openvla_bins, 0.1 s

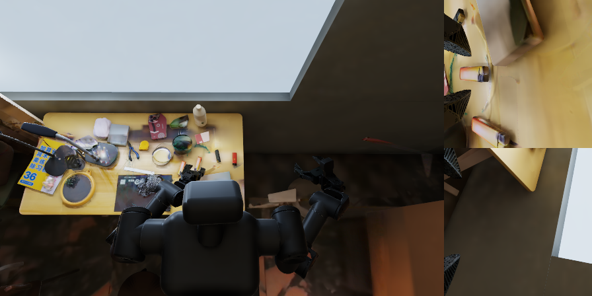R 406 53 1264, -32 -51 80, 92 -36 14, 95. L -141 104 1392, 14 -30 94, -97 -23 7, 49. Camera 1380, 1 -33 -94

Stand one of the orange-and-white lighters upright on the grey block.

128 128 128 128 128 128 255 128 128 130 128 128 128 129
